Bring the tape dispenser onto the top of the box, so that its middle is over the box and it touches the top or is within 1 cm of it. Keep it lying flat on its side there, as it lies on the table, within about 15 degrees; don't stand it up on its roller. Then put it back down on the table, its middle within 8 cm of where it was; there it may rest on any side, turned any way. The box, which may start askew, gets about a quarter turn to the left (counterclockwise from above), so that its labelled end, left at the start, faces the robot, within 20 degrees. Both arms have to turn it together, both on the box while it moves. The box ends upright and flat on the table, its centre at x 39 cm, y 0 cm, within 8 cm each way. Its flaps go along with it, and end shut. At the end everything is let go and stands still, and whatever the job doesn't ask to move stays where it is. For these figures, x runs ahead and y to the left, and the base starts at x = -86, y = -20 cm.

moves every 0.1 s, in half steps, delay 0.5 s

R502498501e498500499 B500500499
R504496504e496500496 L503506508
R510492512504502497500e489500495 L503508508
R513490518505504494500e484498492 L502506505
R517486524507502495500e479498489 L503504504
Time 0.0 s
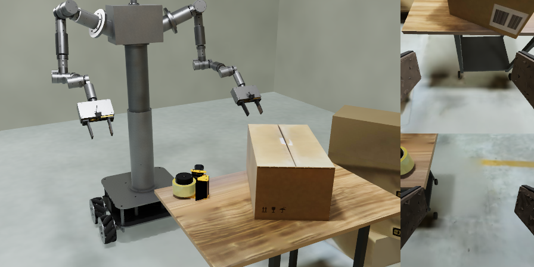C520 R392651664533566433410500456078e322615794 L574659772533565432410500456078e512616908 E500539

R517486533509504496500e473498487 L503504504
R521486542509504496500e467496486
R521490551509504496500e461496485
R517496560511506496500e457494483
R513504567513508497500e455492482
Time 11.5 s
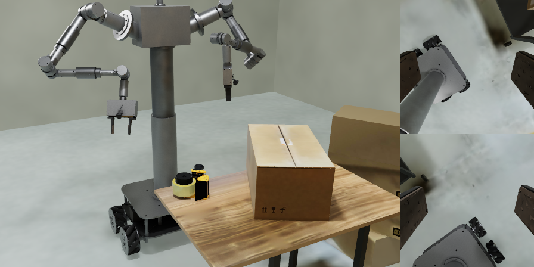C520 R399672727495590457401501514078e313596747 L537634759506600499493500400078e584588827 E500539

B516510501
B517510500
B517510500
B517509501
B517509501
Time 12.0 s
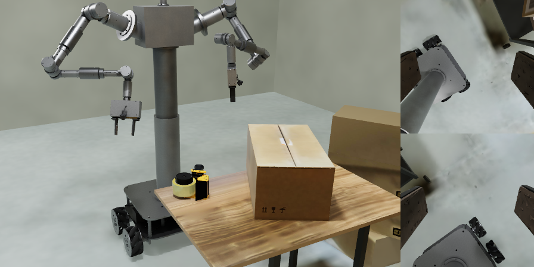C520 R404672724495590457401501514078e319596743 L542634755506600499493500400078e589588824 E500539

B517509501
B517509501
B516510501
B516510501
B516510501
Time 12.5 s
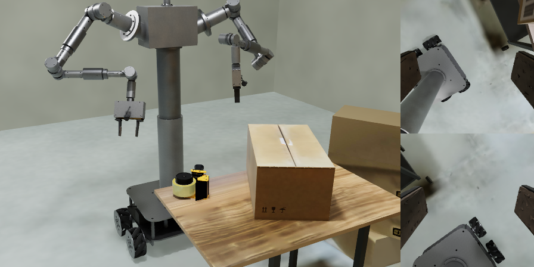C520 R410672720495590457401501514078e324596740 L547634752506600499493500400078e594588821 E500539

B517509500
B517509500
B517509501
B517509501
B517509501
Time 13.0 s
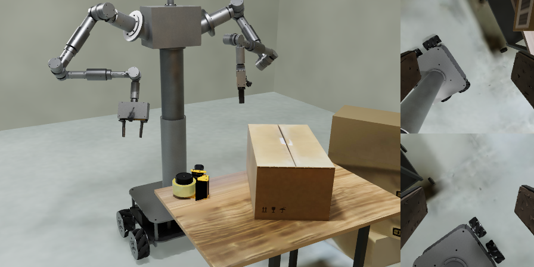C520 R415672717495590457401501513078e329596736 L553634749506600499493500400078e599588817 E500539

B516509501
B516510501
B516510501
B517510501
B517509501
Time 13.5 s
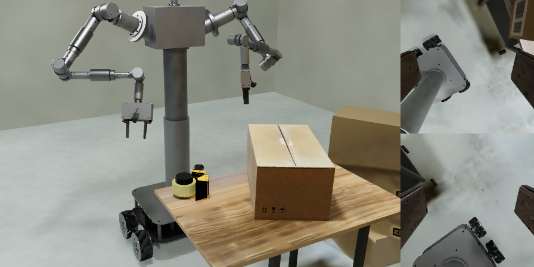C520 R421672713495590457401501513078e335596732 L558634745506600499494500400078e605588814 E500539

B517509501
B517509500
B517509500
B517509501
B517510501
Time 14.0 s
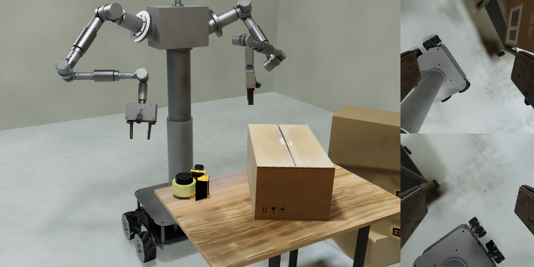C520 R426672709495590457401501513078e340596729 L563634742506600499494500400078e610588811 E500539

B516510501
B516510501
B516509501
B517509501
B517509501
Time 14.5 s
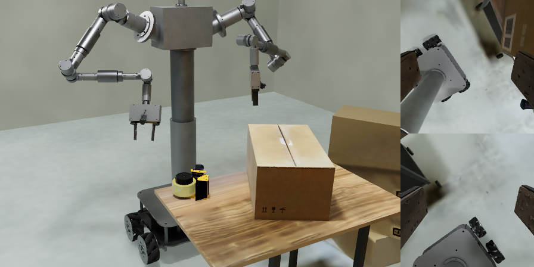C520 R431672706495590457401501513078e345596725 L569634739506600499494500400078e615588808 E500539

B517509501
B517509500
B517509500
B516510501
B516510501
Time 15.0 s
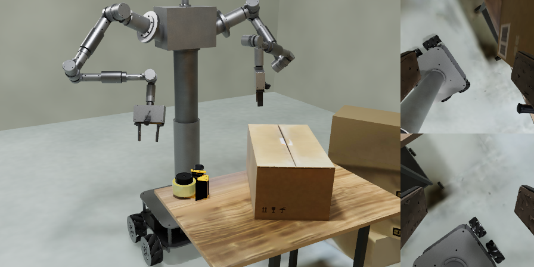C520 R437672702495590457401501513078e351596721 L574634735506600499494500400078e620588804 E500539

B516510501
B517509501
B517509501
B517509501
B517509501
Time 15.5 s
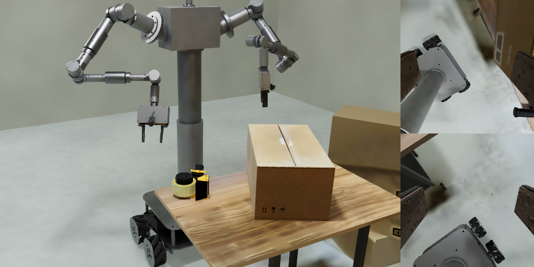C520 R442672699495590457401501513078e356596718 L579634732506600499494500400078e625588801 E500539

B516509501
B516509501
B516510500
B517510500
B517510501
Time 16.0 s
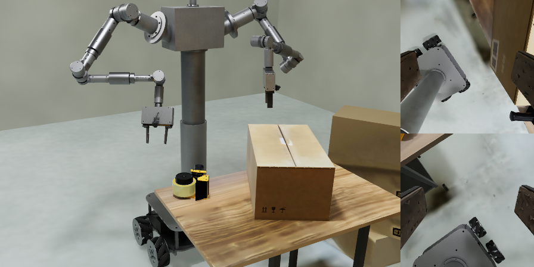C520 R448672695496590457401501512078e362596714 L585634729506600499494500400078e631588798 E500539

B517509501
B517509501
B517509501
B517509501
B517509501
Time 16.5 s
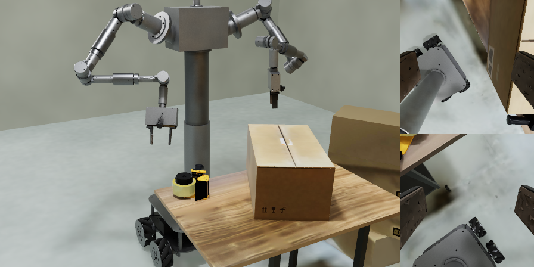C520 R453672692496590457401501512078e367596710 L590634725506600500495500400078e636588795 E500539

B516509501
B516510500
B516510500
B517510501
B517509501
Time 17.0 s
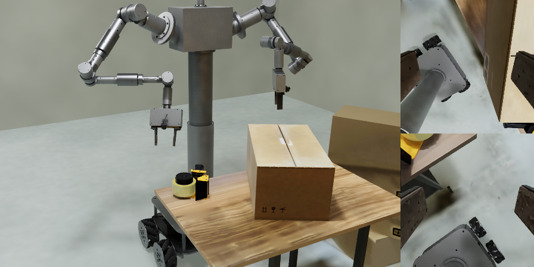C520 R458672688496590457401501512078e372596707 L595634722506600500495500400078e641588792 E500539

B517509501
B517509501
B517509501
B517509501
B516510501
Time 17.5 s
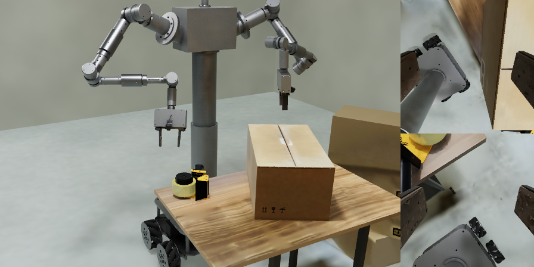C520 R464672685496590457401501512078e378596703 L601634719506600500495500400078e646588788 E500539

B516510501
B516510500
B517509500
B517509501
B517509501
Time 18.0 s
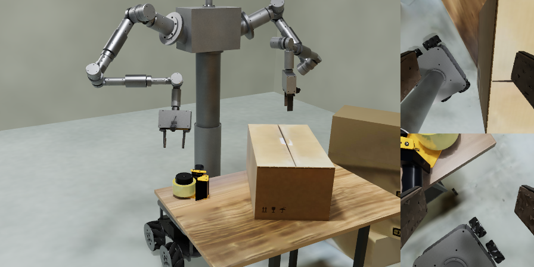C520 R469672681496590457401501512078e383596699 L606634716506600500495500400078e652588785 E500539

B517509501
B517509501
B517509501
B516510501
B516510501
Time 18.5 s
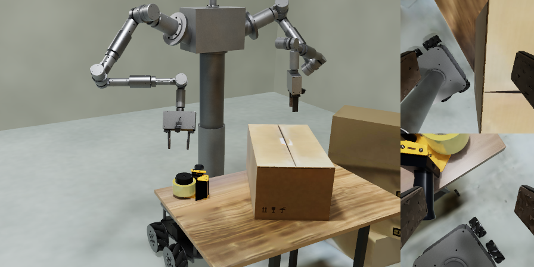C520 R475672678496590457401501512078e388596696 L612634712506600500495500400078e657588782 E500539

B516510501
B517509500
B517509500
B517509501
B517509501
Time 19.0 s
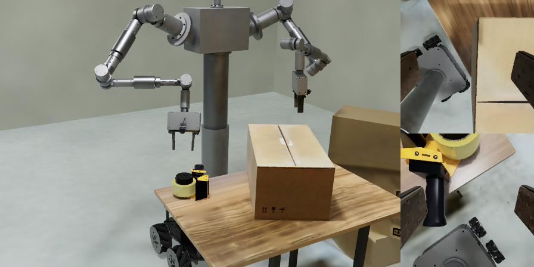C520 R480672674496590457401501511078e394596692 L617634709506600500496500400078e662588779 E500539

B517509501
B516509501
B516510501
B516510501
B517510500
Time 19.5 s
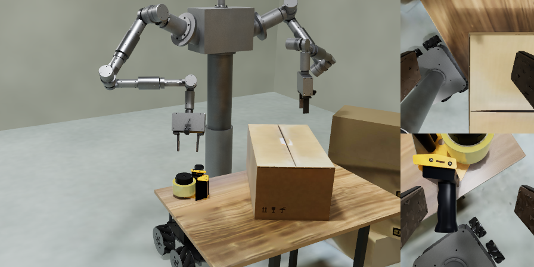C520 R486672671496590457401501511078e399596688 L622634706506600500496500400078e667588776 E500539

B517509500
B517509501
B512507501
B508504500
hold
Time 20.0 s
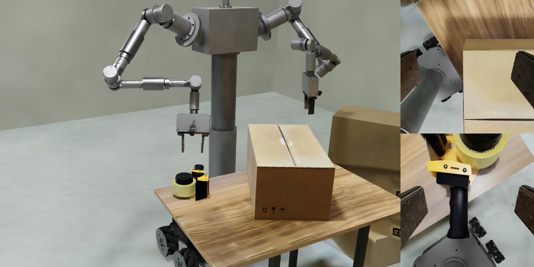C520 R491672667496590457401501511078e405596685 L628634703506600500496500400078e673588773 E500539

hold
hold
hold
R499520506502500501488
R499540513501500503488
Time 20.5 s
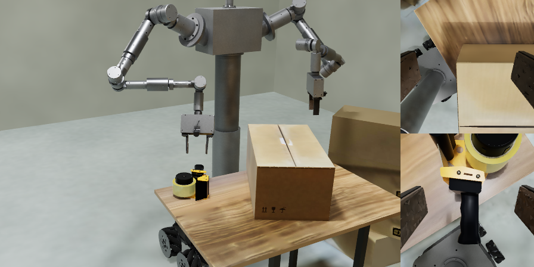C520 R495672665496590457401501511078e409596682 L632634700506600500496500400078e677588770 E500539

R497568519499500502495
R498588524
R496576516
R500556504
R499546497
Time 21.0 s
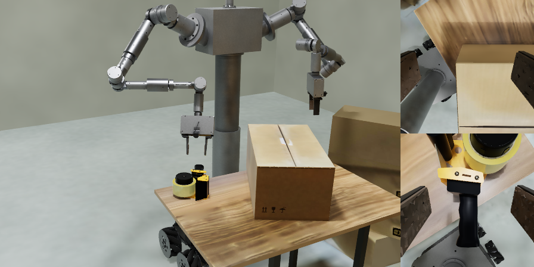C520 R495675664495590457401500511070e409596682 L632634700506600500496500400078e677588770 E500539

R499546493
R499542490
R499538490
R501520494500500500460
R501506498500500500460
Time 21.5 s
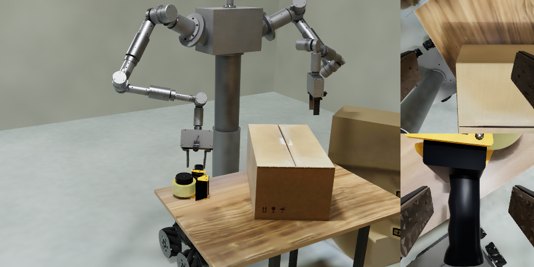C520 R494692668495590457401500511067e412600686 L632634700506600500496500400078e677588770 E500539

R500500500500500500460
R500500500500502500464
R500500500500500500465
R499500502500500500465
hold
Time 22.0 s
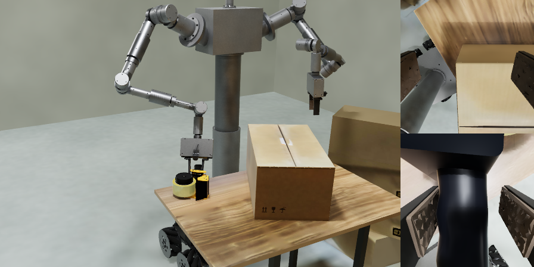C520 R494701666495590457401500511042e413601687 L632634700506600500496500400078e677588770 E500539

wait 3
R500478500
R501456498
R521420491500496500490
R538392482500494500490
R551380478498492499490
R557378475498492499490
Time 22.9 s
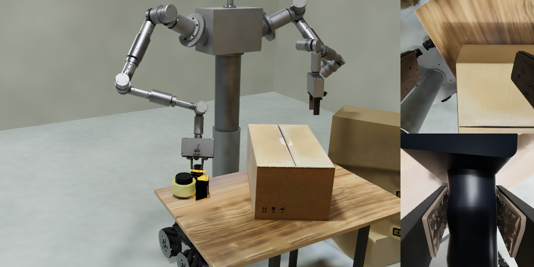C520 R495700666495590457401500511036e414601687 L632634700506600500496500400078e677588770 E500539

R559378476498490499490
R560378474499492497490
R567384473501492498490
R576388471500490500490
R591402464498488499490
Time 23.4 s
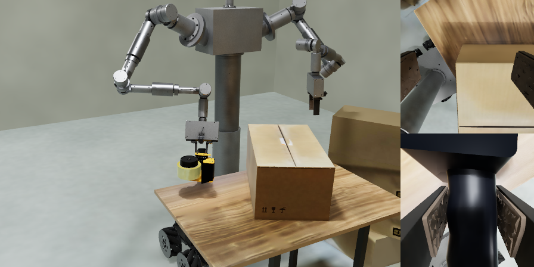C520 R502677664496591458400499508036e416599680 L632634700506600500496500400078e677588770 E500539

R605416460499486497490
R618440456499482497490
R624456454498480499490
R628476454498478499490
R632488452499480497490
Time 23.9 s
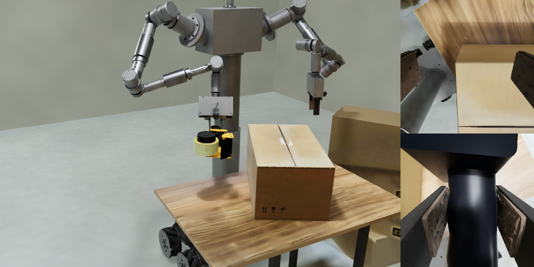C520 R518647657499591458400498500036e433599668 L632634700506600500496500400078e677588770 E500539

R629494453499480497490
R629494453498480499490
R626498453500480500490
R624502457501480498490
R583516473499488497490e554498518
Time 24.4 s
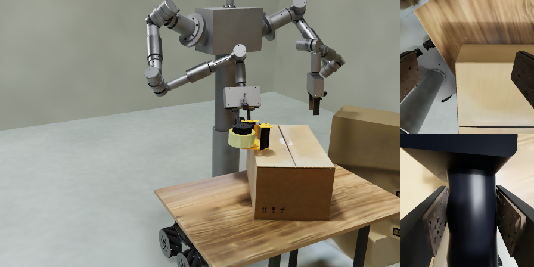C520 R548636645506590458401499483036e459594658 L632634700506600500496500400078e677588770 E500539

R543530488e528516527
R516522495
R504506500
R501496498
hold
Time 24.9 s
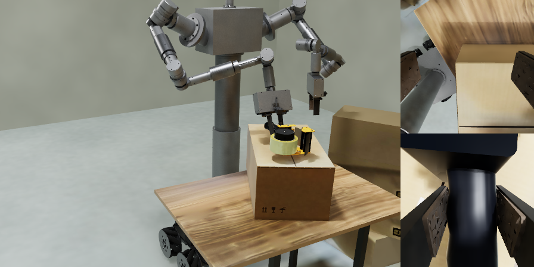C520 R580637633514590460406500467036e480588656 L632634700506600500496500400078e677588770 E500539

hold
hold
hold
R501504498
R503510499
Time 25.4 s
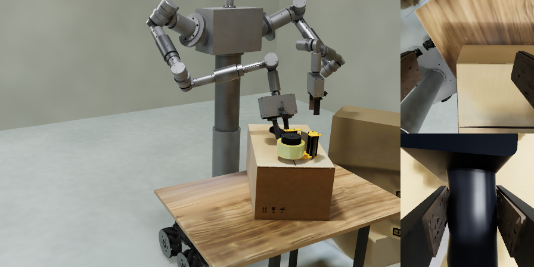C520 R583641633515591460406500466036e483590659 L632634700506600500496500400078e677588770 E500539

R500512500
R499508502
R502508501e503518520
R500510500e502520524
R499514502
R500510500
R500500500
R500500500
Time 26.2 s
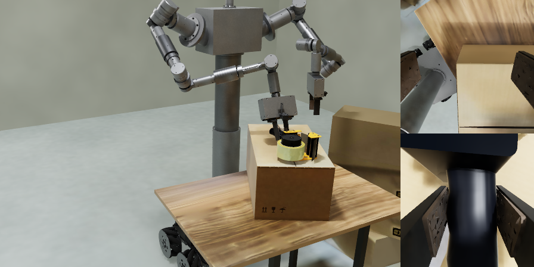C520 R583643632515590460406500465036e483591660 L632634700506600500496500400078e677588770 E500539

hold
hold
R496480503
R492460502
R450460520500508500490
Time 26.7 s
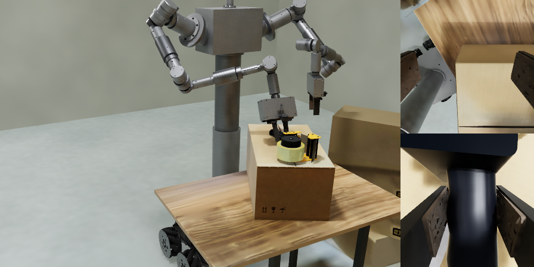C520 R583644632515590459406500466036e482593662 L632634700506600500496500400078e677588770 E500539

R408468534500516500490
R384488543500520500490e424536517
R375500543500520500490e414538523
R374502544500518500490
R373504546499518502490
R374514544499518502490
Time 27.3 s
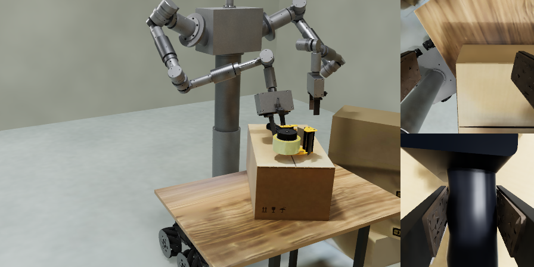C520 R577638636514590459405500469036e479594662 L632634700506600500496500400078e677588770 E500539

R377522544500520500490
R382544544502520501490
R388560541502518501490
R400582536499514502490
R411596533499510502490
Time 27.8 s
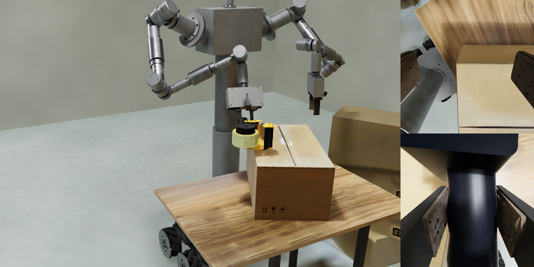C520 R545637648506590457401500486036e457602667 L632634700506600500496500400078e677588770 E500539

R423608531501508503490
R432614524502508501490
R437618522500508500490
R437618522499508502490
R447616521501508503490
